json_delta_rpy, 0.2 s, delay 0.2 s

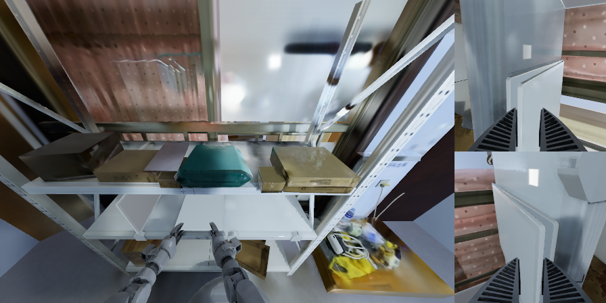R 456 116 37, 81 40 -43, -46 -1 -89, 34. L 449 295 42, 88 -15 -44, 45 2 89, 33. Base. Camera 55 26 838, 84 0 -54, 0 -100 1

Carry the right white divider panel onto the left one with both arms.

{"right": {"position": {"x": -11.6, "y": -0.4, "z": 0.0}, "grip": 0.29}, "left": {"position": {"x": -11.4, "y": -0.3, "z": -0.9}, "grip": 0.29}}
